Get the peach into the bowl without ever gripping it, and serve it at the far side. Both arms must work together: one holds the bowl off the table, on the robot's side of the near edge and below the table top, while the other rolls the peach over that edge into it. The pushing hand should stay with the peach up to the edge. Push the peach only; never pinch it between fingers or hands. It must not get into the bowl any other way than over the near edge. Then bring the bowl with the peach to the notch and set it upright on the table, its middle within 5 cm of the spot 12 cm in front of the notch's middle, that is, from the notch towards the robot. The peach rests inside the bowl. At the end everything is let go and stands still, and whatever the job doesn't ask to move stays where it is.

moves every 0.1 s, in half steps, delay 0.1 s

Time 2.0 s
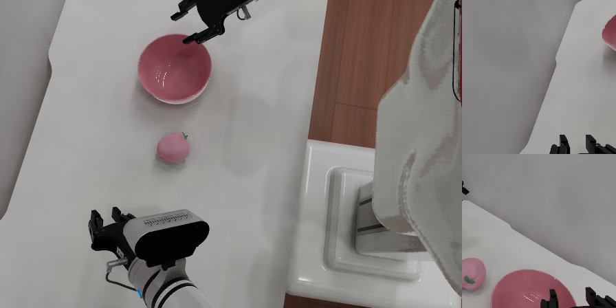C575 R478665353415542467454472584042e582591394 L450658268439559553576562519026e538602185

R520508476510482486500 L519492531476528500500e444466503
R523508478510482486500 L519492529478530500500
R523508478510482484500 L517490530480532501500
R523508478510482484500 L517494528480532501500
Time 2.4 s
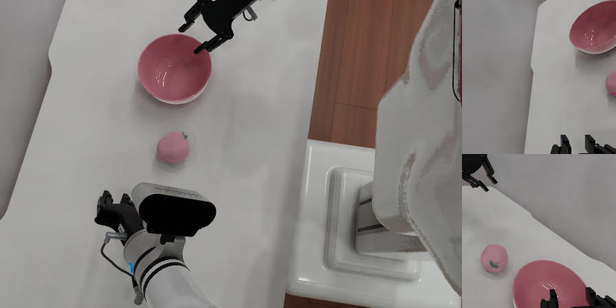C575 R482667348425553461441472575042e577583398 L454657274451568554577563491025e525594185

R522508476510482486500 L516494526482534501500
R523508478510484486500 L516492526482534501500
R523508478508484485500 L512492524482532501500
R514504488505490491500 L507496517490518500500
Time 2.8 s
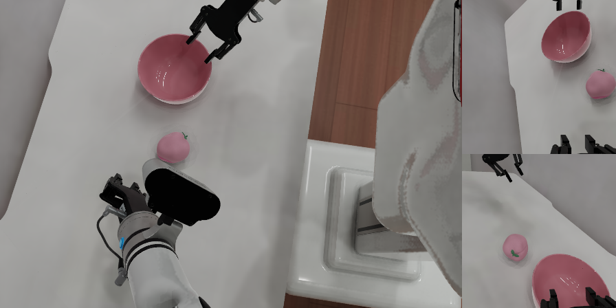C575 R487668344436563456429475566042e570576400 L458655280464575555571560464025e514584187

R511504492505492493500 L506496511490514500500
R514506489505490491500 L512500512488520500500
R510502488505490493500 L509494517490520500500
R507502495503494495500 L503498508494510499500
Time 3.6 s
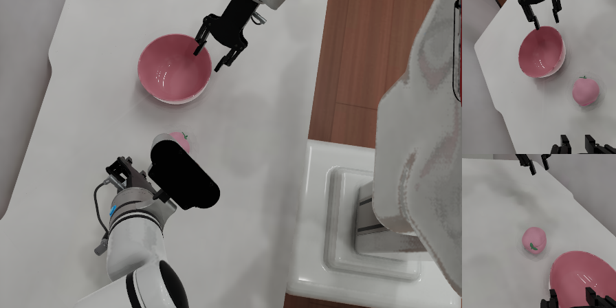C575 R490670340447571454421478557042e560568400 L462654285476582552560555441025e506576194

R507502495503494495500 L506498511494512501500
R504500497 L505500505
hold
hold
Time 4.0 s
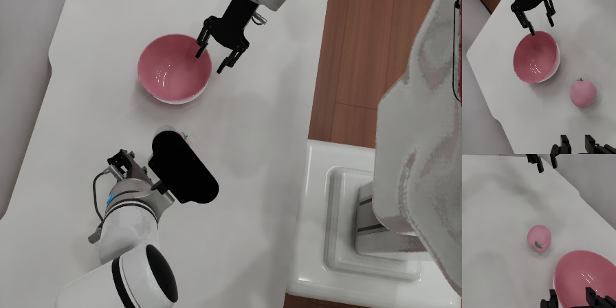C575 R491670339450573453419479554042e557566400 L462654287479583551556553436025e503574197

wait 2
R500506498 L505504503496506499500
R497510494 L510506509492512499500
R494518491 L515506516488522500500
R490522489 L521510517486530500500
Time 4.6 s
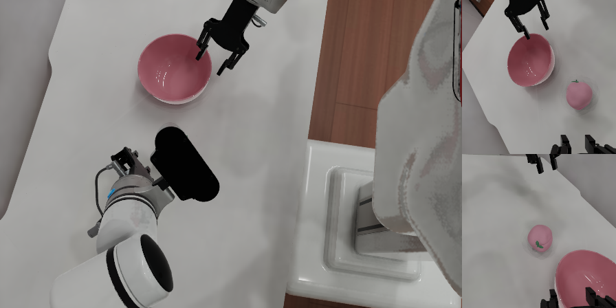C575 R491671338450573453419480554042e556568399 L464655288483586549551550430025e502574200

R490524488 L521512519486530500500
R490524488 L521512519484528501500
R492524487 L522512521484530501500
R490524488 L520510521484532501500
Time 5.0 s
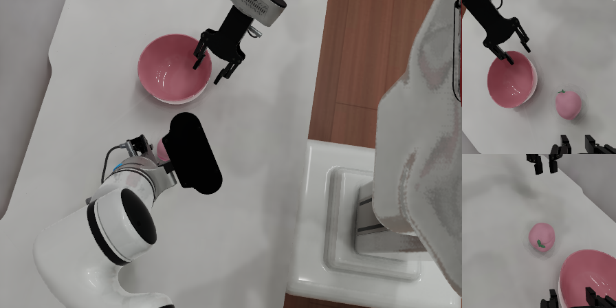C575 R489676336450573453419480554042e555573398 L469657291492591542533542415025e498572210

R490524488 L519512519484530501500
R490522489 L519510519486526502500
R493514493 L514506512490516502500
R493512495 L510506509492514499500
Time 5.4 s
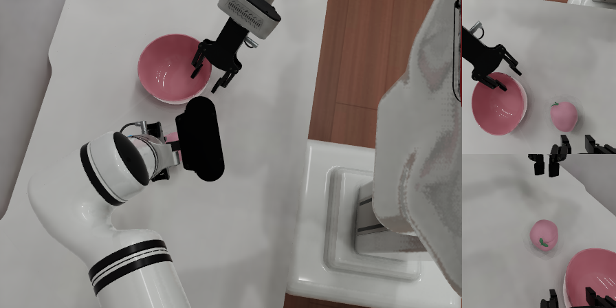C575 R488681334450573453419480555042e554578396 L473659295499594533514533407025e496571220

R495512493 L510506509492516499500
R497512492 L512506510492514499500
R495510495 L508504509494512501500
R495510497 L507504507494512501500
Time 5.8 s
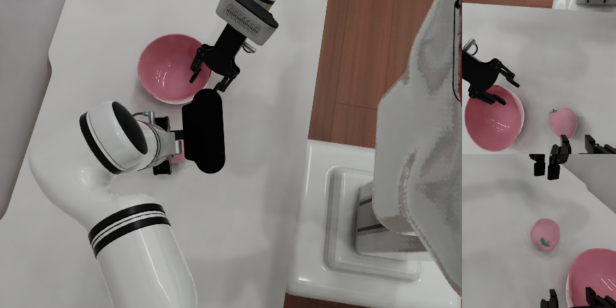C575 R487683332450573453419480555042e553580394 L475661296502596527504527404025e496570227

R495510493 L510506509492514501500
R497510494 L510504509494510501500
R499506496 L505502505
hold
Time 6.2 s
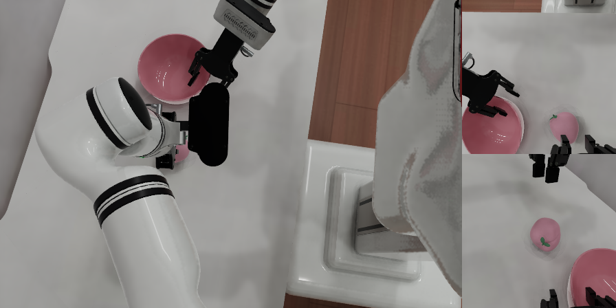C575 R486684331450573453419480555042e552582393 L477661298503597523496524403025e496570232

hold
hold
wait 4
R498500500500500500460 L485512505501502506500
R498500500500500500460 L471522509502502514500
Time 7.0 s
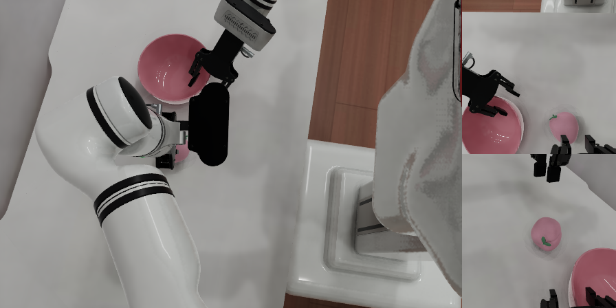C575 R486685331450573453419479554035e552582393 L476662298503597523495523403025e496570232

R500500500500500500473 L458536515504500524500
R502500500500500500492 L453544520505500528500
L466536518506502521500
L464536518506502521500
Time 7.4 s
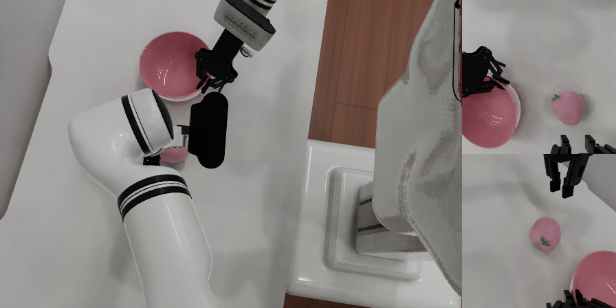C575 R486685331450573453419479554005e552582393 L467669301487596526491525403025e497574233

L452542518506500525500
L464536516505500519500
L468542513503500520500
L464548516503500520500
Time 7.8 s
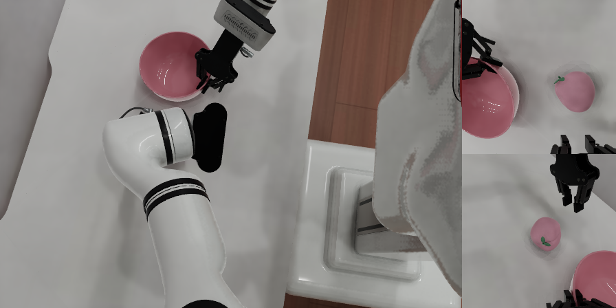C575 R486685331450573453419479554005e552582393 L459676304472591529487526404025e499579234

L479540510502502514500
R500488500 L489536506501500508500
R500478500 L494538503
R496474501 L498536502
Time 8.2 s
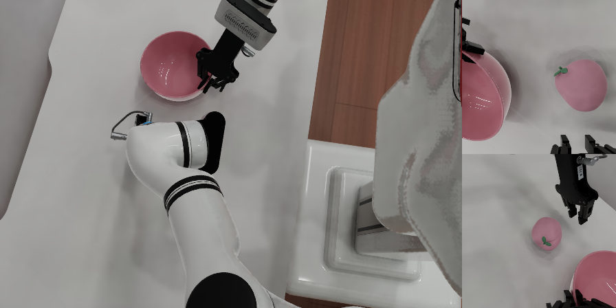C575 R487684331451573453419479554005e553581394 L454684306464588530483526405025e503585238

R496480501 L496528501
R496482501 L500522502
R496482499 L504518501
R496482499 L506516501
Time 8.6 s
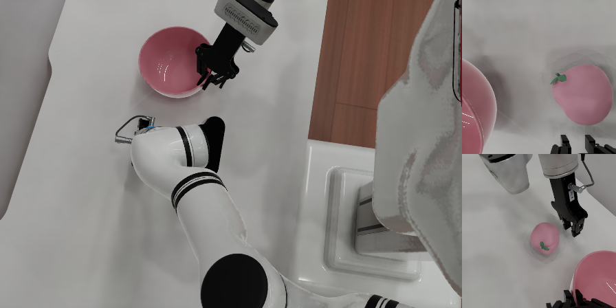C575 R487680332451573453418479554005e553579395 L454690307464588530483525405025e506588241

R496484499 L504514499500498498500
R496484501 L504514499e505500515
R496484501 L504514501500498498500
R496488499 L502510502
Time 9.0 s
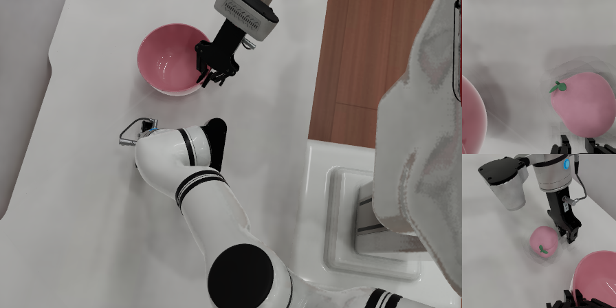C575 R487677332451573453418479554005e554577396 L455693306464589529484525404025e507590243

R496492499
R496496499
hold
hold
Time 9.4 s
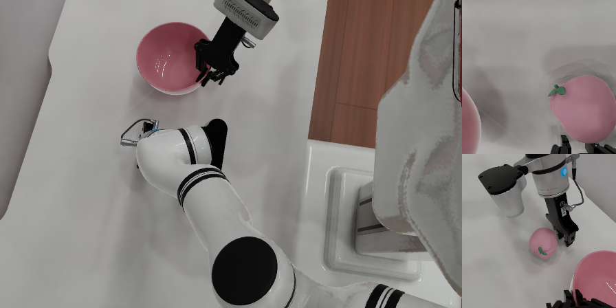C575 R486676332450573453419479554005e554576396 L455694306465589529485525404025e507590244

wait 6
R523500494500494500496 L498498498
R545500488500486500496
R566504485500478500496 L497500496
R572504484500476500496
R574504482500476500496 L497500496
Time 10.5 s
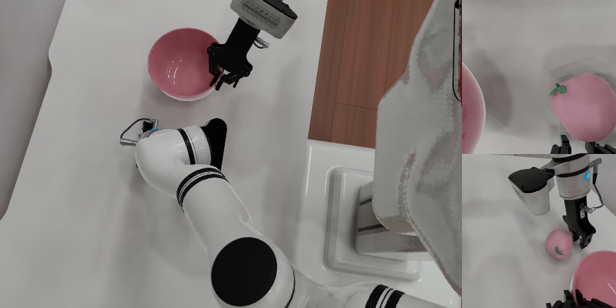C575 R495676329455572448413479545005e554573397 L455694306465589529484525404025e507590244

R574504482502474500496 L506500497499498496500
R574504482502474498496 L513502496499498492500
R572502482500476498496 L515502495497498492500
R572502482500474500496 L523500494497498492500
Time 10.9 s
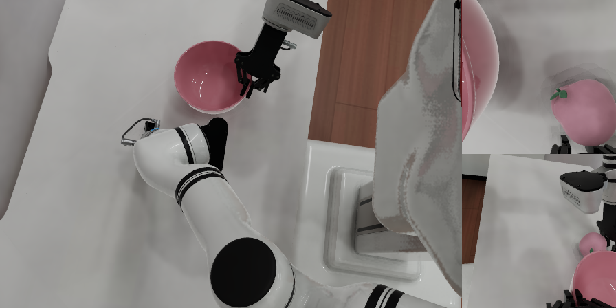C575 R510676325465573441407479529005e554570398 L457694306467590528486525404025e507590244

R574504482500474500496 L534500494498498490500
R570504482500476500496 L537502494498500490500
R570502484500476500496 L537504490496500490500
R572502484502474500496 L539504491496500490500e491486495
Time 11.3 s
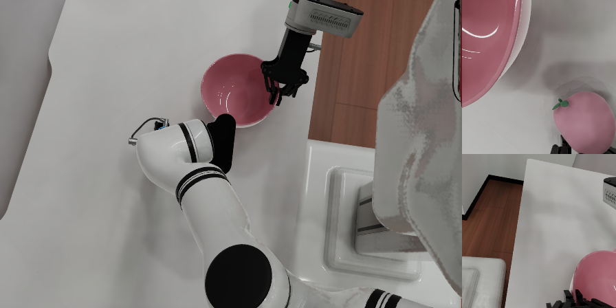C575 R524677321476572435403479512005e553569398 L464694306473592527488525404025e506588242

R568502485502474498496 L537504494498500490500e491486495
R568502483500474498496 L536500494497502492500
R572502480500474500496 L537500494496500490500
R568502481500476500496 L536502494497500492500
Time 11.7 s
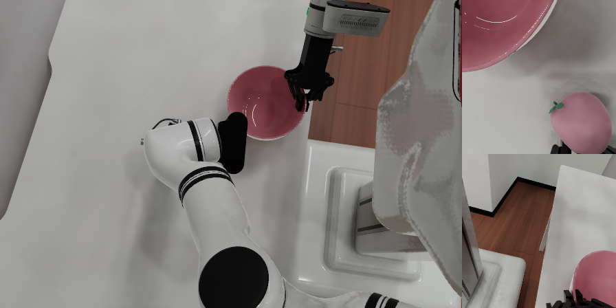C575 R537677317488573432402479494005e551569397 L472694305480594526490524404025e504586241

R568502483500476498496 L536502494499500492500
R572504482500472498496 L541502493498500490500
R564502483500476500496 L537504490499500492500
R564502481500476500496 L537502492499500492500
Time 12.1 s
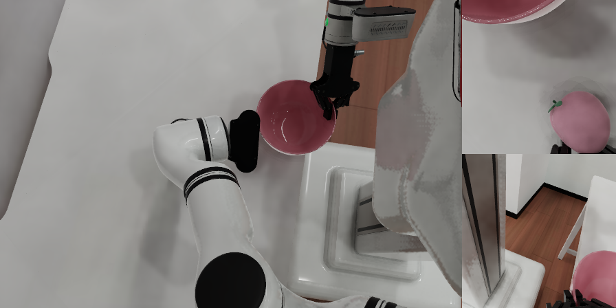C575 R550678313501573431405479477005e548570395 L479694305485596525492524403025e504586240

R572502480500472498496 L541504491498500490500
R562500482500476498496 L536504494499500492500
R560504484500476500496 L537502494499500492500
R570506480500472500496 L543502491496500490500
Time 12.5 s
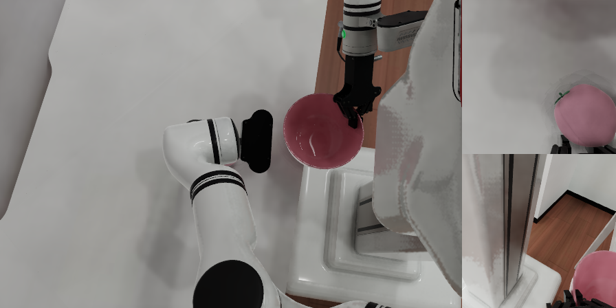C575 R562678310513573432411479461005e545572393 L487695304491596525493525403025e504586239

R556504483500478498496 L535502490497500492500
R546518486500480500496 L539502493499500492500
R547538488502480500496 L549502492498500490500
R537556492502486500496 L553504491498500488500
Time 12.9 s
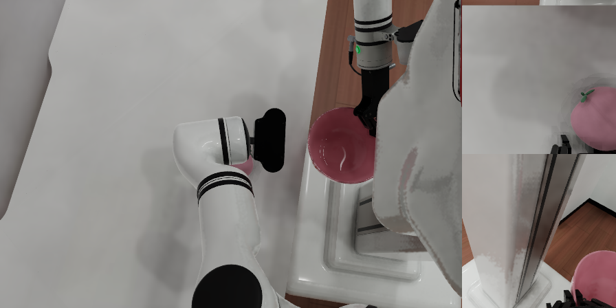C575 R573681306523573435418479447005e542577389 L496694304497597524495524403025e503586238

R520568499500492500496 L549502490498500488500
R511554502 L533502492497500492500e496492503
R507546503 L529502493497500494500e497492505
R506546501 L526500496499500496500
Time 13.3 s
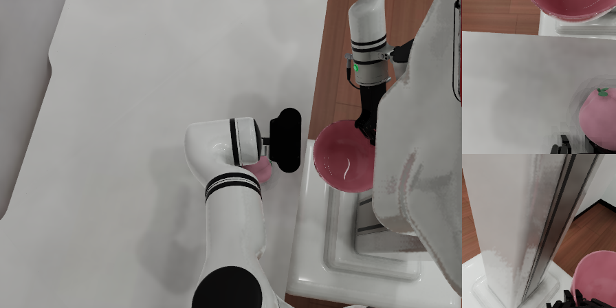C575 R576693305526573436421479443005e541587384 L504695303504597523497523403025e503586238

R507544503e498530474 L525502494499500494500
R506534501e496524476 L519502495
R505520503 L511502494
R505518503 L513502496499502496500
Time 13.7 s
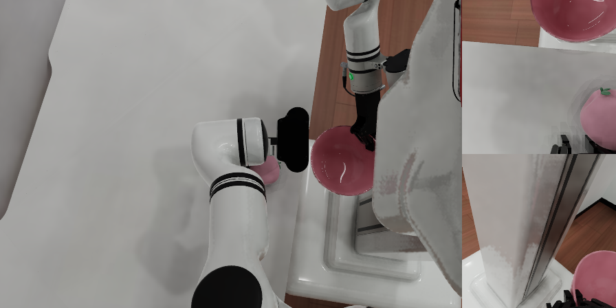C575 R576700305526573436421479443005e541593379 L509694303506597523498523403025e503586238

R504518501 L511502494
R504518501 L509502494
R506516501 L510502496
R507514503 L509502494498500498500
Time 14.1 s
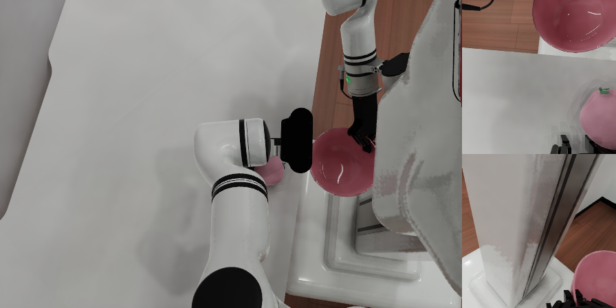C575 R576704305526573437421479443005e542595377 L511695303508597523497524403025e503586237

R507514503 L510502496
R505514503 L510502496499500496500
R506508501 L506502497
R506502501 Le496492503
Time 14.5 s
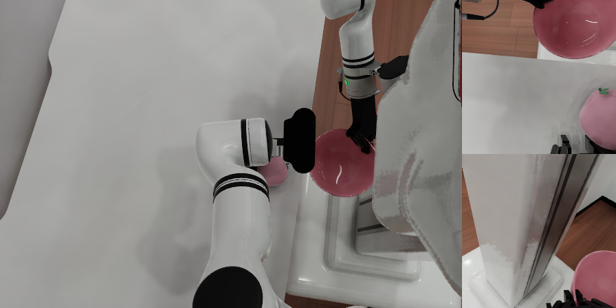C575 R576706305526573437421479443005e542597376 L513695302510597523497523403025e503586237

R506500501 Le497492505
R505500503 L497500496
R505500503 L497500496
R507500503 L497502496
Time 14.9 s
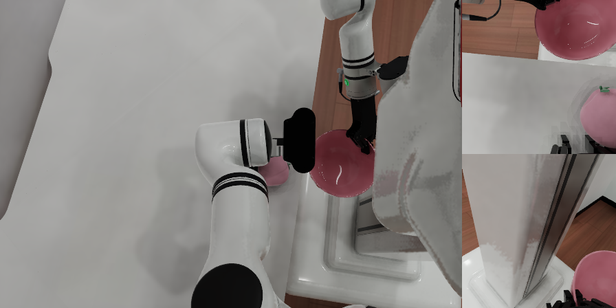C575 R576707305526573436421479443005e543597376 L513695302510597523498523403025e503586238

R504500501
hold
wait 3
R499500496 L493500497
R499500492 L485500494
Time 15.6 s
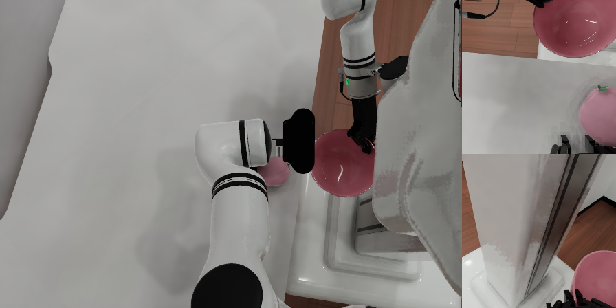C575 R577707305527573437421479443005e543597376 L512695302510597523498523403025e503586238

R495500485 L477500484498494502500
R494500477 L473498474496490501500
R492500475 L483500460496488501500
R492498477 L492502451494482501500
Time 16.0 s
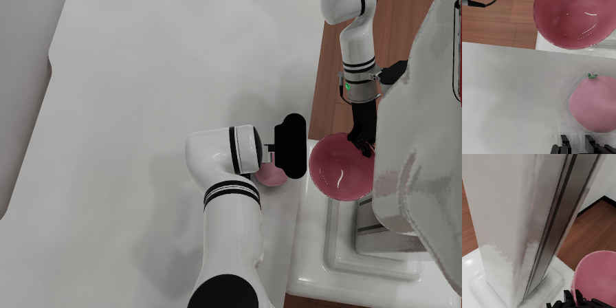C575 R577707303527573437421479442005e542598375 L508695298509597521502521402025e502585235

R493498481 L512502463496490499500
R495498483 L524500484497496494500
R496500488 L538498496499498492500
R497500492 L545498501498500490500
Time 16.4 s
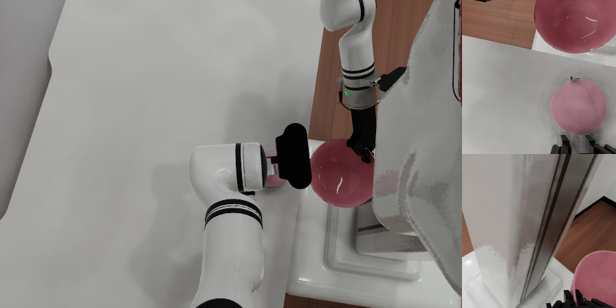C575 R576707300527573437421479442005e541598373 L511695292509598519510518402025e501584231

R495500497 L553500503500502488500
R495500497 L556500505500500488500
R495500497 L558498505500500488500
R495500497 L554498505498500490500
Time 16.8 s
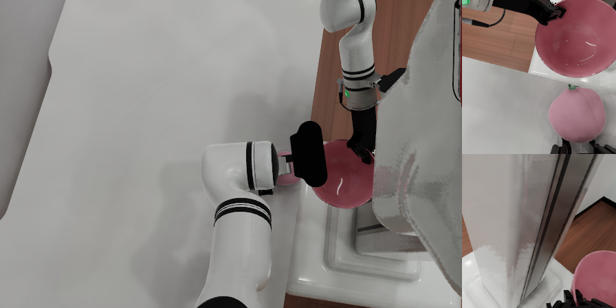C575 R576707299527573437421479442005e541598373 L521695292517597519511517402025e502585232

R496500499 L533500503499500494500
L527500504499502494500
L527500502
L527500504501500494500
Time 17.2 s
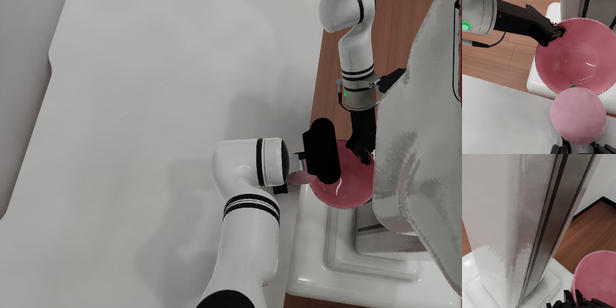C575 R576707299527573437421479442005e541598373 L528695293521596518512515402025e503587233

L523500502
L516500501
L517498503499500496500
L517498503
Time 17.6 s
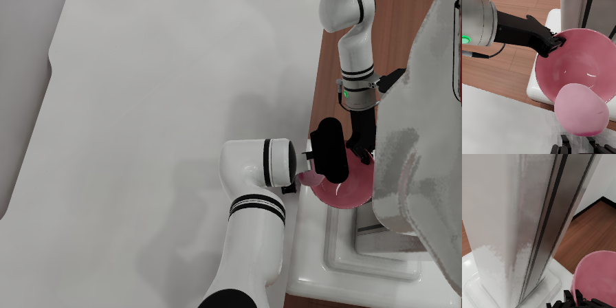C575 R576707299527573437421479443005e541598373 L532695293524595518512515402025e503588233

L515500504
L515498504502502498500
L509500503
hold
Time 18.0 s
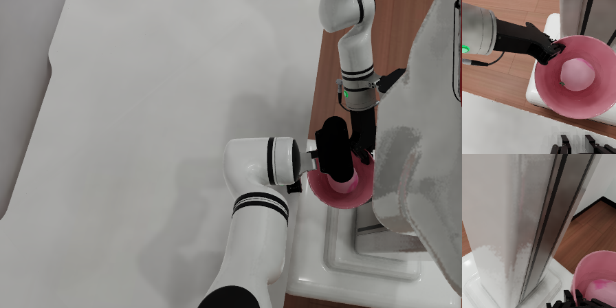C575 R576707299527573437421479443005e541598373 L534695293526595518511515402025e503588233

hold
hold
hold
hold
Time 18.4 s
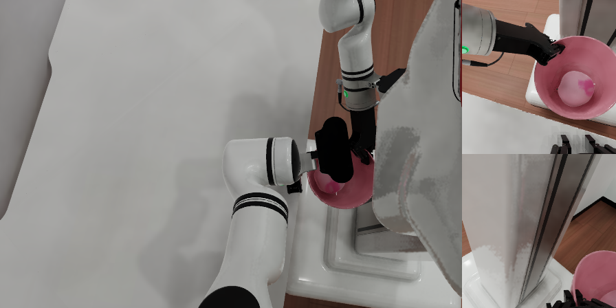C575 R576707299527573437421479443005e541598373 L534695293526595518511515402025e504588233

hold
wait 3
R503482508 L484490490
R505464517 L470480481
R504444522 L454474465
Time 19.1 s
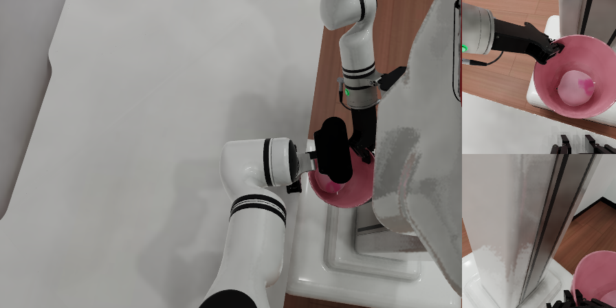C575 R576704300527573437421479443005e541596375 L533693292526595518511516402025e503587232

R503434518 L452472455
R502436514 L454474457
R498440511 L460476452498498500509
R491438510500502500496 L462476445498498500509
